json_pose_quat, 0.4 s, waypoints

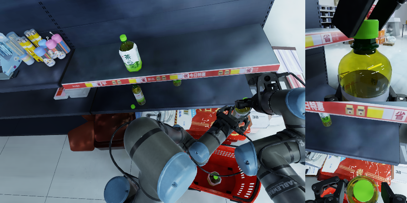R 511 -106 25, 49 28 -83, 50 -87 0, 57. L 521 -110 -68, 88 -45 -12, -45 -89 0, 57. Camera 71 0 674, 42 35 -83, 38 -91 -19
{"right": {"position": [0.511, -0.106, 0.025], "rotation": [0.078, -0.923, -0.247, -0.285], "gripper": 0.057}, "left": {"position": [0.521, -0.110, -0.068], "rotation": [0.153, 0.729, -0.176, 0.644], "gripper": 0.057}}

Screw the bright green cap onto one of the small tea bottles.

{"right": {"position": [0.513, -0.105, 0.025], "rotation": [0.019, -0.964, -0.258, -0.065]}, "left": {"gripper": 0.018}}
